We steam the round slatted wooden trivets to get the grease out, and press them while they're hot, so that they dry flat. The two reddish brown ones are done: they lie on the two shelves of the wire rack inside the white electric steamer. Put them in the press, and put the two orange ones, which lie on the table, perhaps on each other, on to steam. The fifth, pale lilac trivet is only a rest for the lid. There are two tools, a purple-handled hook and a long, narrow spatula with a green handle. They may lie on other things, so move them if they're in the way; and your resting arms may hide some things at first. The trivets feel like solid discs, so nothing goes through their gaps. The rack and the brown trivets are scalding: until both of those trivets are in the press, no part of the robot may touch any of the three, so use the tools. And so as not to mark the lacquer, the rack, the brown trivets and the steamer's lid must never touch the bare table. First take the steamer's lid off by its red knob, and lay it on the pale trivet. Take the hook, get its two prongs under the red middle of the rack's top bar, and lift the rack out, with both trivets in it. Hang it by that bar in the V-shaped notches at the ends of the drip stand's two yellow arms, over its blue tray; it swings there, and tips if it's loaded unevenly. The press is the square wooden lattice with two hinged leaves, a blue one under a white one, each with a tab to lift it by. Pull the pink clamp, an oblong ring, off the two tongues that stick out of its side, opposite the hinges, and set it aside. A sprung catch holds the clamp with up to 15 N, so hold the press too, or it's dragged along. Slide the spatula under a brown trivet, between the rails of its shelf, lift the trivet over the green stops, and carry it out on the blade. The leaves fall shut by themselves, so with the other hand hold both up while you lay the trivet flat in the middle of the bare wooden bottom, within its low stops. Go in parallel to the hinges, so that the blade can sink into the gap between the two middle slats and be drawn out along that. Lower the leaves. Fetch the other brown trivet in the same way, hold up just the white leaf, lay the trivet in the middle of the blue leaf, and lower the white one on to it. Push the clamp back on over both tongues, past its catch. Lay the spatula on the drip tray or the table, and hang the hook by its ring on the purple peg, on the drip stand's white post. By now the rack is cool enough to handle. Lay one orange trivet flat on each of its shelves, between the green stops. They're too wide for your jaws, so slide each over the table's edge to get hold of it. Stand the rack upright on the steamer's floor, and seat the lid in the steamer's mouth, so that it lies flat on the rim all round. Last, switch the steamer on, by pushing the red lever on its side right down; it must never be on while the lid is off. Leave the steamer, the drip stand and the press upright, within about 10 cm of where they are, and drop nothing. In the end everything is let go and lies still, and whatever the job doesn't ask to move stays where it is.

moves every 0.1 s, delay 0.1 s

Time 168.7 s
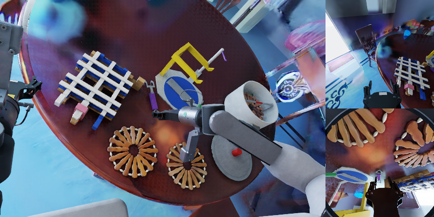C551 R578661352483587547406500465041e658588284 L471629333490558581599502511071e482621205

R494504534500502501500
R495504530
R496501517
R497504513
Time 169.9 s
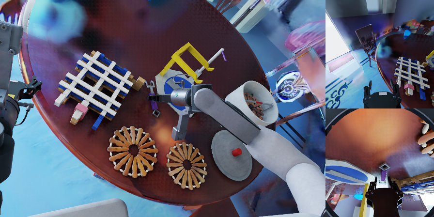C551 R576667371483587547406500467041e648592292 L471629333490558581599502511071e482621205

R497506503
R497504502
R498501501
hold
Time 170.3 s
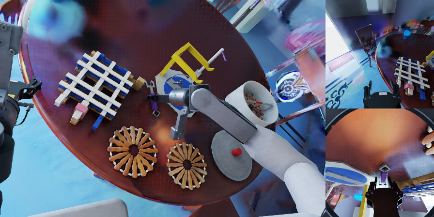C551 R576669372483587547406500467041e647593292 L471629333490558581599502511071e482621205

hold
hold
R499501500500500500460
R499501500500500500460
R499500500500500500473
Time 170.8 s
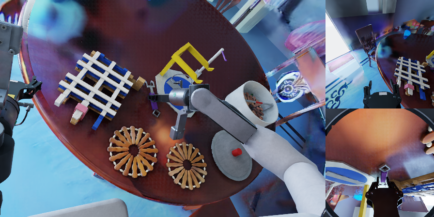C551 R576669372483587547406500467022e647593292 L471629333490558581599502511071e482621205

R500500500500500500484
R500500499500500500484
R500500499500500500484
R502488493
R505477486
R511467478
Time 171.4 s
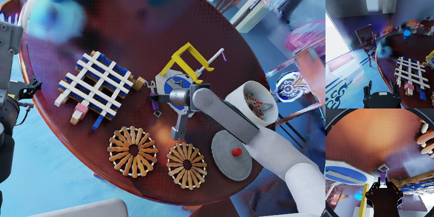C551 R576666370483587547405499467018e648591291 L471629333490558581599502511071e482621205

R515463472
R517461469
R517461469
R516466473
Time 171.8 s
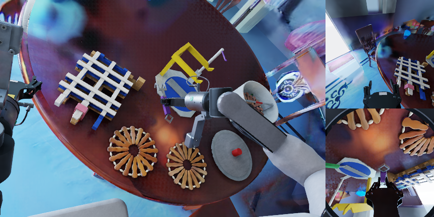C551 R580651358483587547405499467018e658585286 L471629333490558581599502511071e482621205

R514471477
R509484487497518509490
R504495496494536519490
R503501498492542521490
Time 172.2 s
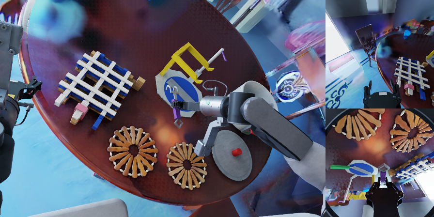C551 R584641352483586548402488486018e665579282 L471629333490558581599502511071e482621205

R502502497491541522490
R499502497491540523490
R500503497491541522490
R499502497491541522490
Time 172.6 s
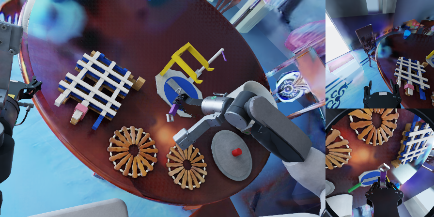C551 R585641352484586548422459547018e665582279 L471629333490558581599502511071e482621205

R498502497491541523490
R498502497491541523490
R498502497491541523490e493518491
R498502497492541524490e489524488
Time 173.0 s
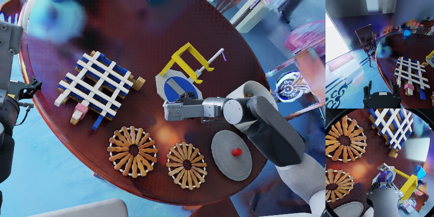C551 R585641352484587548481450585018e662590275 L471629333490558581599502511071e482621205

R499501498492541523490
R511497496496527517490
R524490497502514512490
R524493497503507506490e504511466
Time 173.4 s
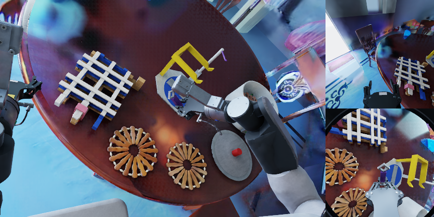C551 R588639352483585550535458583018e658600268 L471629333490558581599502511071e482621205

R524495496503507505490e500512465
R527491496503509508490
R530491497503510508490
R531491497504510507490
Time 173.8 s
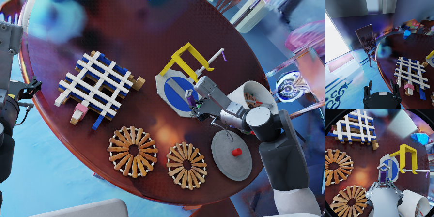C551 R599635352481580558549457576018e659604253 L471629333490558581599502511071e482621205

R532489498504511508490
R530491498503510508490
R530490499504509508490e482513468
R533488499505510508490e479514470
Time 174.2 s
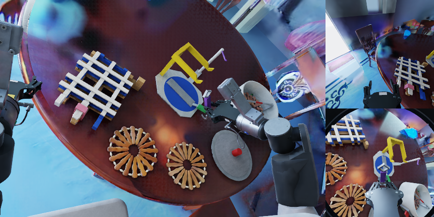C551 R611630352481574565563458565018e655607240 L471629333490558581599502511071e482621205

R530490498504510508490
R530491501504510508490
R533489504505510509490
R530491504504509508490
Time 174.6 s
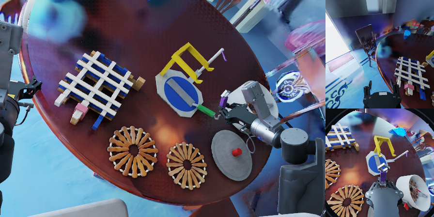C551 R623625352482566573576462553018e648612232 L471629333490558581599502511071e482621205

R531493506504508509490
R532492510505508511490
R531493510504508510490
R529492511504507510490
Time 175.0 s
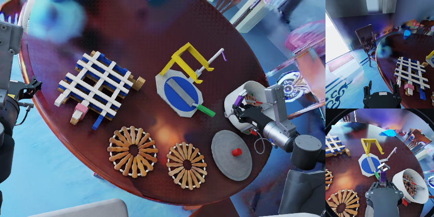C551 R636622355483559579586470542018e642615230 L471629333490558581599502511071e482621205

R531492513505507511490
R530493512505507510490
R530493512505507510490
R531491513506507511490
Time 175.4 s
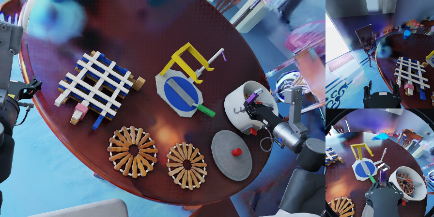C551 R648619360482551584593480531018e638618234 L471629333490558581599502511071e482621205

R529492512505507510490
R530494512505507511490
R532495514505507512490
R529497512505507510490
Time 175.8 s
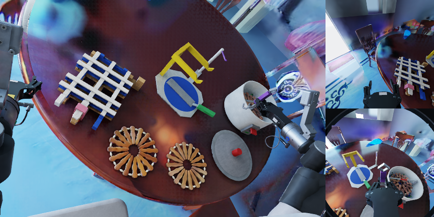C551 R660616365484542589598493521018e636620240 L471629333490558581599502511071e482621205

R529498512503504505490
R532502513501502502490
R535502514501501501490
R522500509
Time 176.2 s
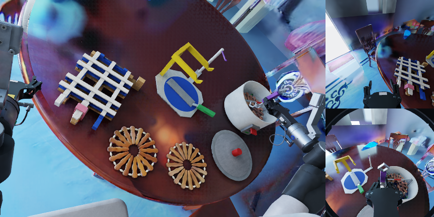C551 R672617369486538591599499516018e638619247 L471629333490558581599502511071e482621205

R522503508
R526506511
R529507511
R523504509
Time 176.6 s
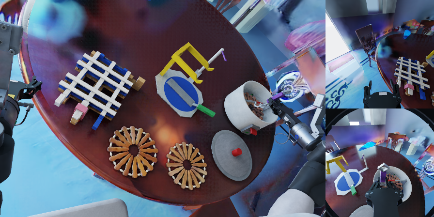C551 R683619373486538592599500515018e644616251 L471629333490558581599502511071e482621205

R518503508
R514503507
R512502505
R510501504
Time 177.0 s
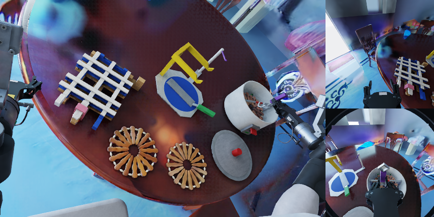C551 R690622376486538592599500515018e648613255 L471629333490558581599502511071e482621205

R508500504
R506500503
R505500503
R505500503
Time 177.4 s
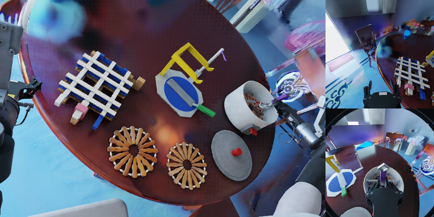C551 R693622377486538592599500515018e649611257 L471629333490558581599502511071e482621205

R506500503
R504500502
hold
R499498501
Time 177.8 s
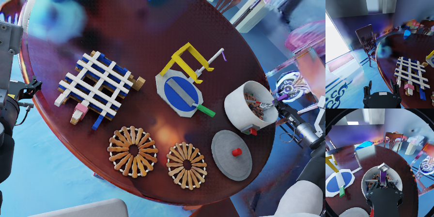C551 R695623378486538592599500515018e651610258 L471629333490558581599502511071e482621205

R499498500
R500498500
R500498500
R500498500
R500498500
R500498500
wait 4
R500511499
R501523497
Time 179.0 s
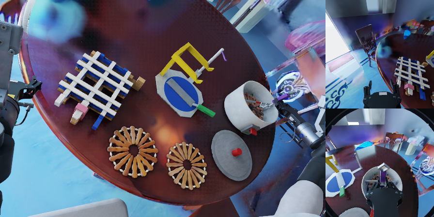C551 R695623378486537592599499516018e651610258 L471629333490558581599502511071e482621205

R500528497
R499527499
R499517503
R498510505
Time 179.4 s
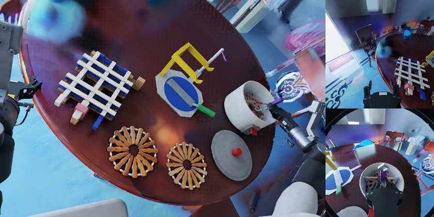C551 R695631377486537592599499516018e650611259 L471629333490558581599502511071e482621205

R497504512
R497502518
R497498515
R498497509
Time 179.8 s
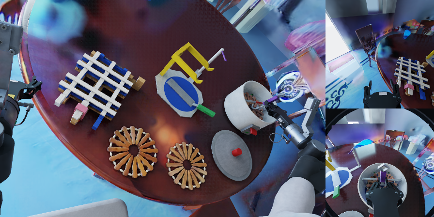C551 R694633382486537592599500516018e649610262 L471629333490558581599502511071e482621205

R500494504
R500492503
R500486503
R500482502
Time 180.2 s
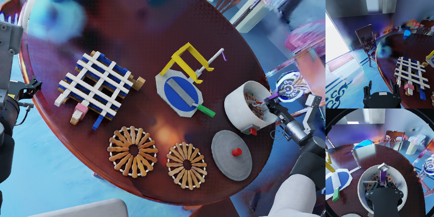C551 R694631384486538592599500515018e650609263 L471629333490558581599502511071e482621205

R500477501
R500474501
R501464502
R501459501
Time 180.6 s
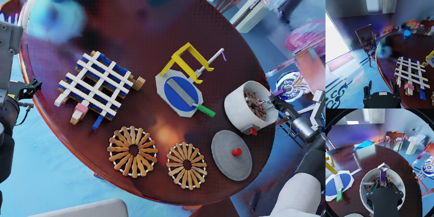C551 R694623384486539591599501515018e651608263 L471629333490558581599502511071e482621205

R501456501
R500457501
R500458501
R500457502
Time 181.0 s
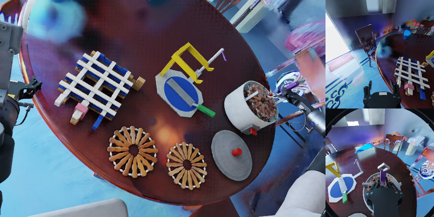C551 R694609384486539591599501515018e654605264 L471629333490558581599502511071e482621205

R501462502
R500468501
R500481501
R500490501
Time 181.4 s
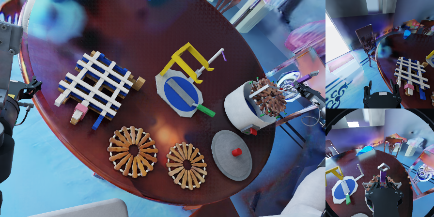C551 R694597384486539591599500515018e657602265 L471629333490558581599502511071e482621205

R500495501
R500496501
R500496501
R499496501
R499495501
R499495501
R499495501
R499495501
R499495501
R500497500
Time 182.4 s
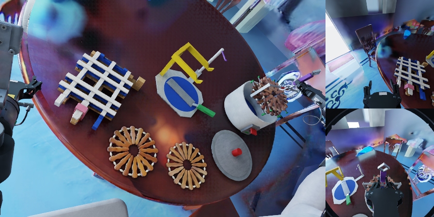C551 R694596384486538591599500515018e657602266 L471629333490558581599502511071e482621205

hold
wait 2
R493499498500497500490
R484499495500494500490
R474500492500491500490
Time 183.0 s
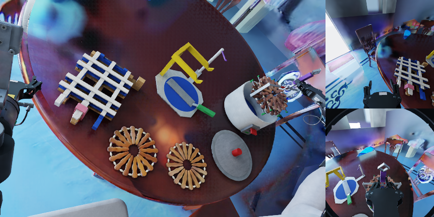C551 R692595384483538591598500518018e657602265 L471629333490558581599502511071e482621205

R468501490500489500490
R476503492500492500490
R476504492500492500490e506498487
R469503490499489500490e509496484
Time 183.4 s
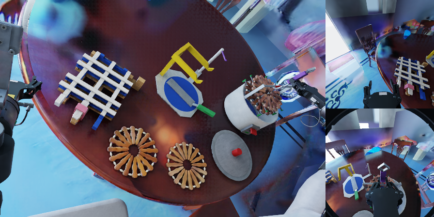C551 R681594381471536589595500531018e658603262 L471629333490558581599502511071e482621205

R466506488498487498490
R480504492499492499490
R479503493499493500490
R471502490500490500490e508494488
